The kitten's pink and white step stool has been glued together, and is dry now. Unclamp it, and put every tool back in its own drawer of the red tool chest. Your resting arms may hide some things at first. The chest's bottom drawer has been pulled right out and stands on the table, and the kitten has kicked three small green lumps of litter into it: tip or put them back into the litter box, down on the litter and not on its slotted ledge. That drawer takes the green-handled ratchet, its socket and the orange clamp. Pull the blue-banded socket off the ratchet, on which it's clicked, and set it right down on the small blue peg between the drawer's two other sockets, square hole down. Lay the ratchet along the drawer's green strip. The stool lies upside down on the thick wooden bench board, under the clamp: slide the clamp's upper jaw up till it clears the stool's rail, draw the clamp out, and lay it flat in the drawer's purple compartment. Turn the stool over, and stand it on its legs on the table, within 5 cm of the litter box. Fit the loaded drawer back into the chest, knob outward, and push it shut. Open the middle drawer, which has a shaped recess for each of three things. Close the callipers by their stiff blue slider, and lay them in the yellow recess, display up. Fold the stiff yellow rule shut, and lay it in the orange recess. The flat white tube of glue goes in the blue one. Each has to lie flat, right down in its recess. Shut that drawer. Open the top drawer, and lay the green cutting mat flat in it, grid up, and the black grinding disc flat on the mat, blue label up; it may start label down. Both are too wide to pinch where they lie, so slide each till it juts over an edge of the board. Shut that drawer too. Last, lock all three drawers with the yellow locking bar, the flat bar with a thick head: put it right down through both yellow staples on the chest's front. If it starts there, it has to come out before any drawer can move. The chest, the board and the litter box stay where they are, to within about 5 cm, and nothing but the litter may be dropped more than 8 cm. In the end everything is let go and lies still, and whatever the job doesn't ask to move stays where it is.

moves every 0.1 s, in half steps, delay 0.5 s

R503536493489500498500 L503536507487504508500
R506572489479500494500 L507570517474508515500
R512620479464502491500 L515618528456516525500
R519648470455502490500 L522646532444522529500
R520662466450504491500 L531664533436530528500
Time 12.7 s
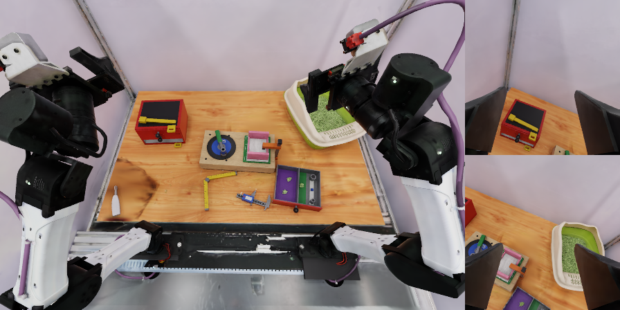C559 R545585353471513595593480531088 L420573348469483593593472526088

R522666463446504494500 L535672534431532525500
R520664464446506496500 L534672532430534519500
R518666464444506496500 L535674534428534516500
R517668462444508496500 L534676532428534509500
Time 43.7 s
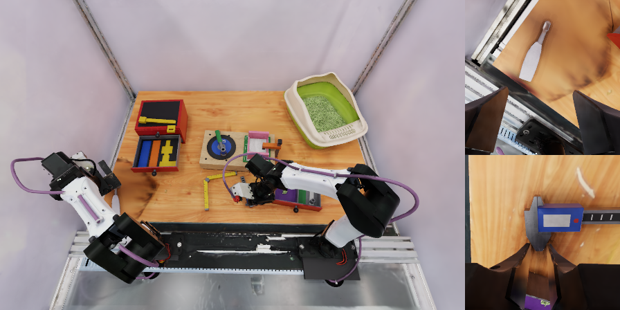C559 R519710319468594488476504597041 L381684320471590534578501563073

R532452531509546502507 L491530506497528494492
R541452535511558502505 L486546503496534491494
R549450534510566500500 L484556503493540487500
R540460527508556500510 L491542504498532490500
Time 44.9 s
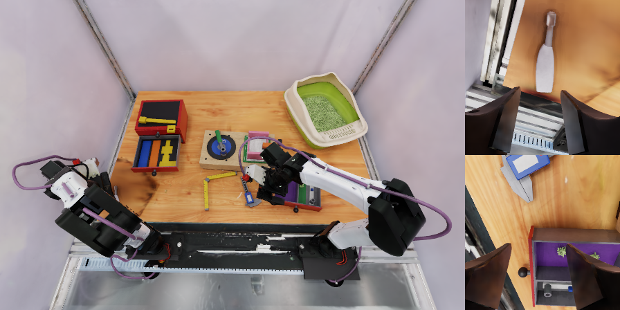C559 R531697324471596503523504597069 L375698318486595528594503534052

R541470525511552504500 L504502499
R548462530513558504500
R546460528513558506500
R539464525513552504505
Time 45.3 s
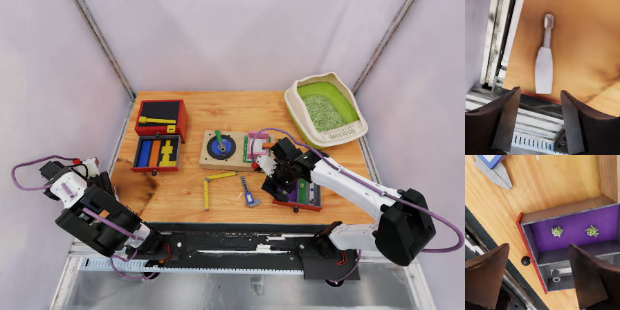C559 R537693326474596511546502589081 L375698319488594531594501533052

R535466526513548504505
R547458532515560505500
R558448540518574509500
R559442542520576508500
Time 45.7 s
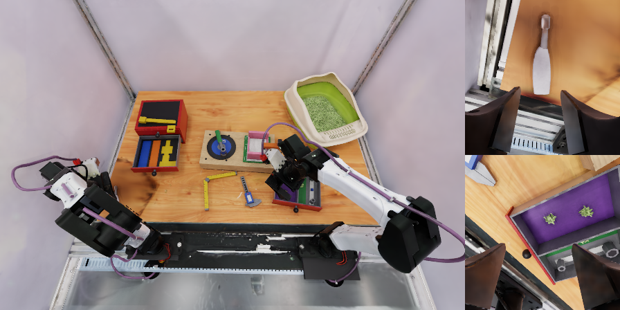C559 R543690328477596518565501576082 L376698319489594531594500533052

R553442543522570508500
R531454533519546505500
R517468525517528503500
R506474521514514501500
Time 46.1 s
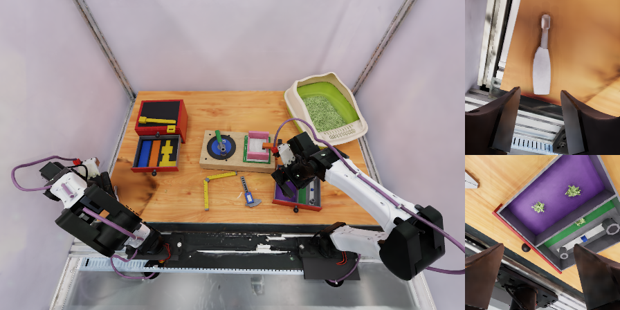C559 R549688330482596523583502556086 L376698319489594531594500533052

R504476524514508501500
R504474524516506501500
R503474526516506501500
R502476524516504501500
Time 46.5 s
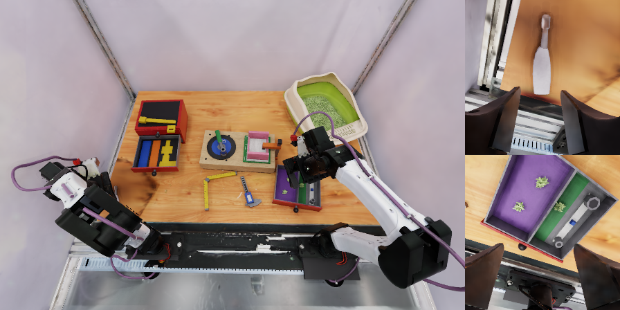C559 R555683332488595530595502533086 L376698319489594531594500533052

R502482520513504502500
R499492516509502502500
R498498511
R497500507
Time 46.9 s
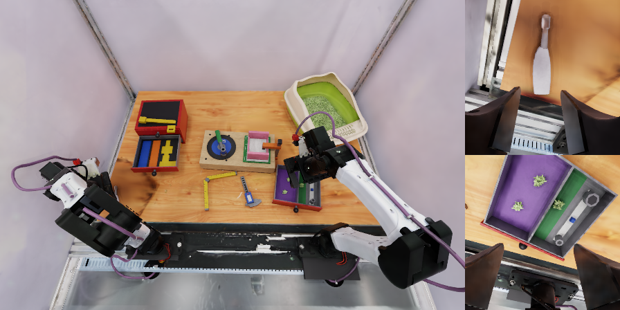C559 R556682333489594532595501530086 L376698319489594531594500533052

R496500503
hold
hold
hold
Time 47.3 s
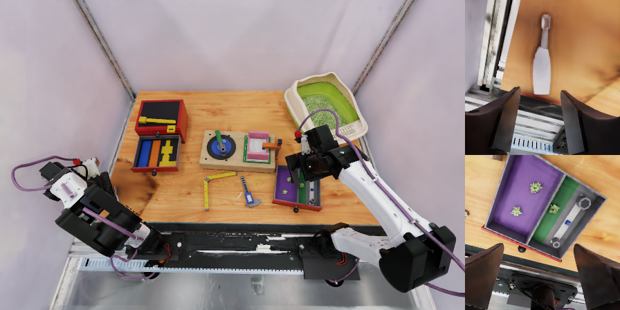C559 R556680335489593536596500529086 L376698319489594531594500533052

L498518500
L498536500
L498536500
L496540503
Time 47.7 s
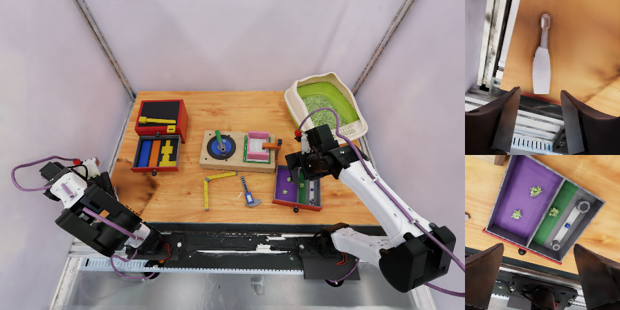C559 R556680335489592537596500529086 L376698319489594531594500533052

L491532508501500506500
L489534508503500507500
L491530508501502506500
L489524508503502506500
L488520510503502506500
L491520508503502506500
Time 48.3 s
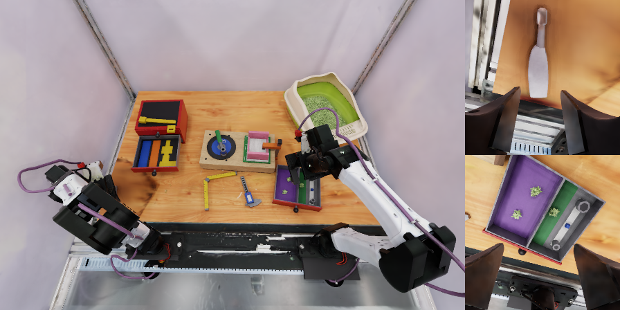C559 R556680335489592537596500529086 L377704318491595530594498533052

L493522507
L495522507
L493518507
L495512507
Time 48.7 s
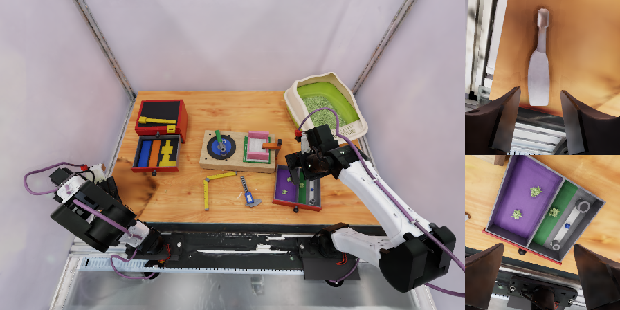C559 R556680335489592537596500529086 L377708318491595530594498533052

L495506507
L495502507
L497502505
L497502505
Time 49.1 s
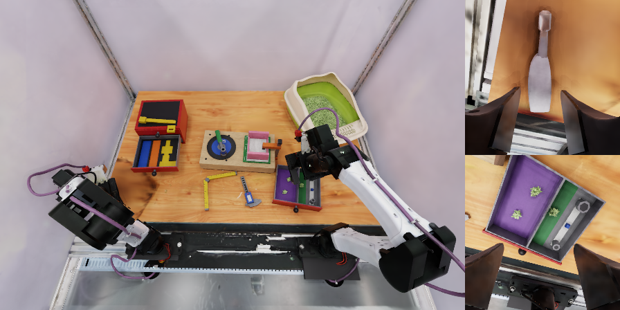C559 R556680335489592537596500529086 L377711318491595530594498533052

L499502504
L499502504
hold
hold
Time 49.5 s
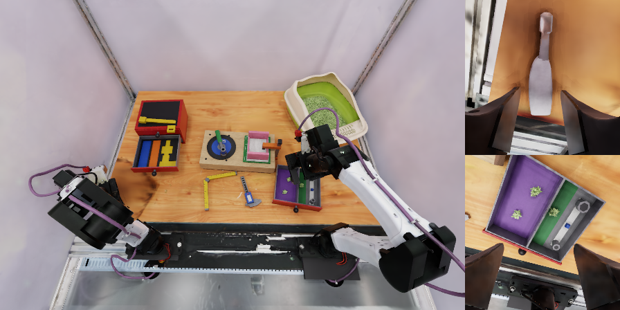C559 R556680335489592537596500529086 L376711319490595530594499533052

hold
hold
hold
L502500500498500500460
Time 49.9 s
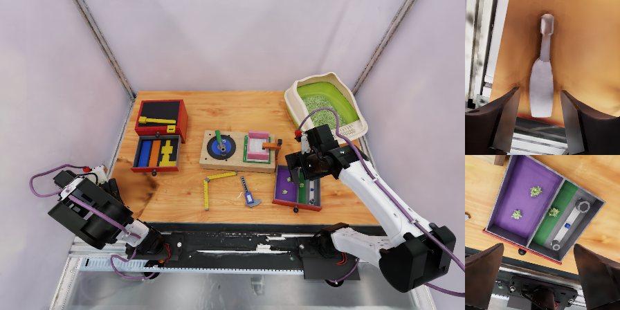C559 R556680335489592537596500529086 L376712319489594531594500533052

L502500500498500500460
L500500500498500500460
L502500500500500500471
L502500498500500500471
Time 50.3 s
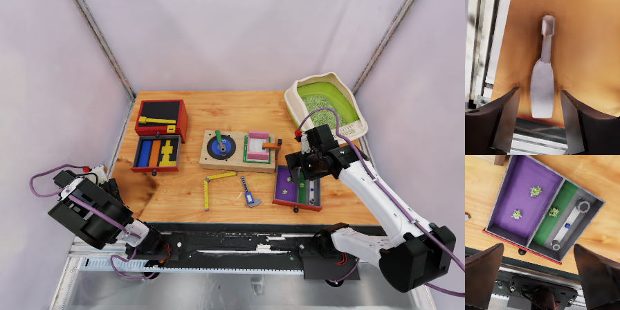C559 R556680335489592537596500529086 L376712319489594531594500533052

L502500498500500500471
L505470503
L505440507500502500490
L525418544500508502490
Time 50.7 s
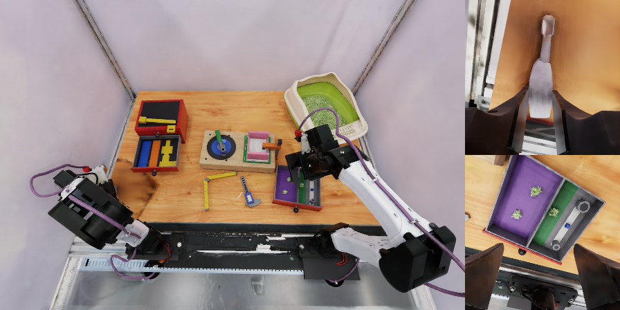C559 R556680335489592537596500529086 L376712319489594531594500533030

L534402585505514507490
L550396615510516508490
L560396617509514504490
L558390613509508504490
L554386614511506504490
L559422621511508502490
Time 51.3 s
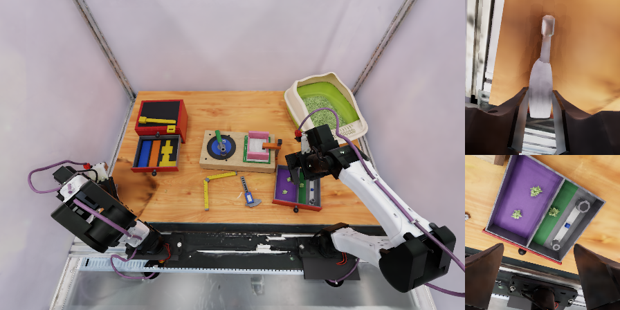C559 R556680335489592537596500529086 L380703327490594532597503524030

L564464624510510498490
L558490613507508497490
L544492606512506498490
L515478581516500501490
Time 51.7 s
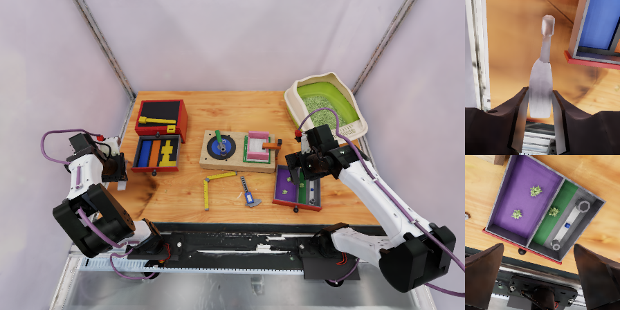C559 R556680335489592537596500529086 L390687346490591539599506511030

L497468560519496503490
L489468539515494503490
L487472531513494502490
L489472530513494502490
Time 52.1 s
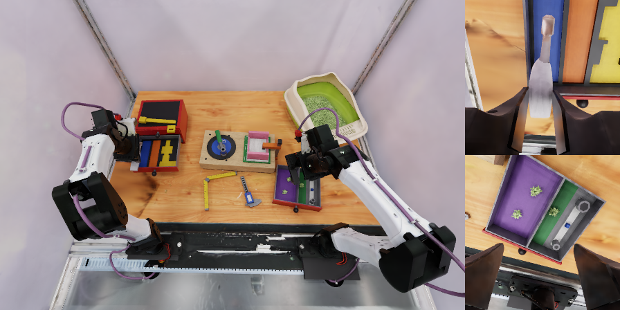C559 R556680335489592537596500529086 L400688359496593538600503502030

L489474528513494502490
L491478526511496502490
L493486518506496501490
L495496507
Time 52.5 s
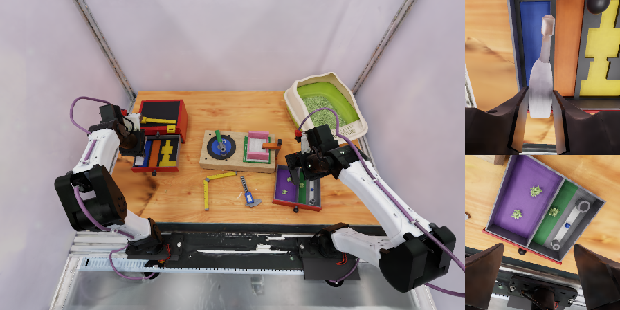C559 R556680335489592537596500529086 L401688362496591540600504501030

hold
L500502498
L500502498
hold
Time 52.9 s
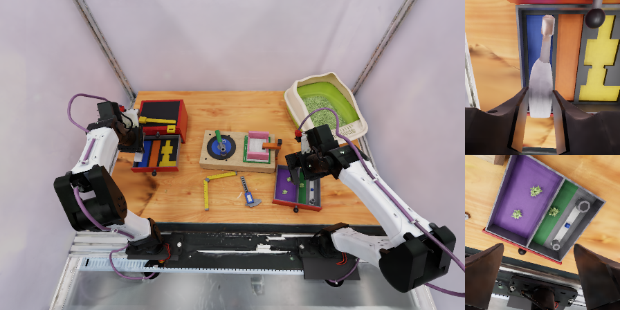C559 R556680335489592537596500529086 L400684366495589545600504503030

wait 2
L499516496496500501490
L499528494492500500490
L499542492489500498490
L498548490487498498490
L500540490489500498490
L502538487489500498490
L501538486489500498490
